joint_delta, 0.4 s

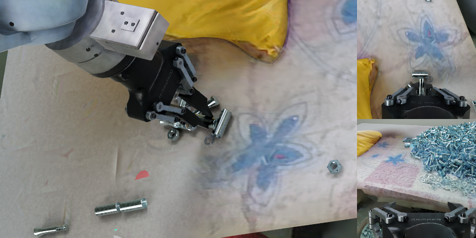R joints -112 77 72 135 20 -33 -39, 297 -330 111, 78 23 -58, 26 -96 -3, 103. L joints 131 69 -59 -78 -43 5 45, 528 195 13, 0 0 -100, -90 44 0, 12. Camera 109 -233 710, 46 49 -74, 4 -84 -54

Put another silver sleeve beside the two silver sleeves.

L467494500485495500519496
